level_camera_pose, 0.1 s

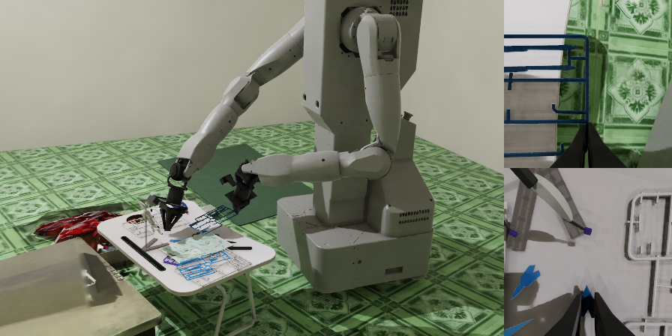R -313 897 1822, -24 89 -38, -66 14 74, 11. L -59 856 1882, -22 88 43, 74 -14 66, 3. Base. Camera 926, 0 34 94, 100 0 0
R422724705476589462434514574011 L485714721478588543574486566003 B500500500

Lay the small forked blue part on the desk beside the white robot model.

R423726706477589462434515574006 L485714716479587544577488563000
